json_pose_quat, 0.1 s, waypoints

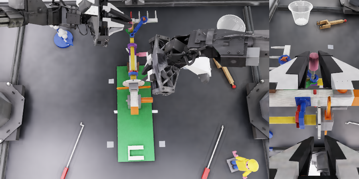R 71 -28 172, -1 49 -87, -100 -3 -1, 14. L 229 18 184, 2 -96 -26, -100 -3 3, 12. Camera -156 -7 800, 29 1 -96, -1 -100 -1
{"right": {"position": [0.071, -0.028, 0.172], "rotation": [0.179, -0.696, 0.672, 0.180], "gripper": 0.014}, "left": {"position": [0.229, 0.018, 0.184], "rotation": [0.431, 0.576, -0.548, 0.427], "gripper": 0.012}}

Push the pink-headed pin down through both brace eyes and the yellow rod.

{"right": {"rotation": [0.176, -0.697, 0.671, 0.180], "gripper": 0.015}, "left": {"position": [0.228, 0.013, 0.177], "rotation": [0.436, 0.572, -0.547, 0.428], "gripper": 0.000}}
